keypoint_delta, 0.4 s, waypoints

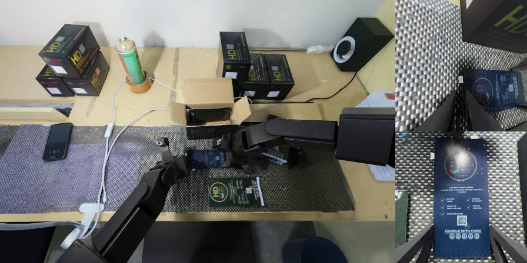R 100 605 228, -48 87 -2, -3 0 100, 71. L -38 604 216, 37 71 60, 88 -47 1, 13. Base. Camera 624, 2 88 48, 100 -2 0

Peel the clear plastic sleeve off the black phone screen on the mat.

R503499500501502542504502461 L500500500496502500504498500 B500500500
